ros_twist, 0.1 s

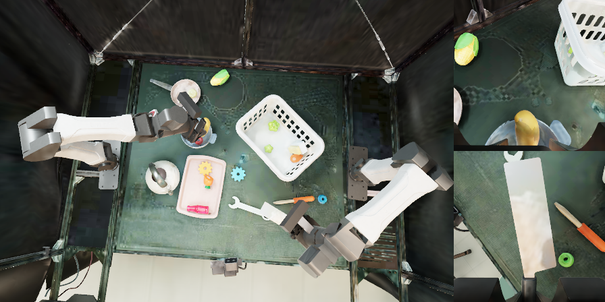R -237 -229 141, 6 28 -96, 78 -62 -13, 15. L 129 129 77, 40 -65 -65, -76 -63 16, 53. Camera -155 15 1030, 21 1 -98, 4 -100 0

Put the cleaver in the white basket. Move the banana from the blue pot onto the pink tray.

right_twist: {linear: {x: 0.000, y: 0.000, z: 0.000}, angular: {x: 0.00, y: 0.00, z: 0.00}}
right_gripper: {position: 0.000}
left_twist: {linear: {x: 0.012, y: -0.025, z: -0.037}, angular: {x: 0.10, y: 0.11, z: 0.07}}
left_gripper: {position: 0.053}
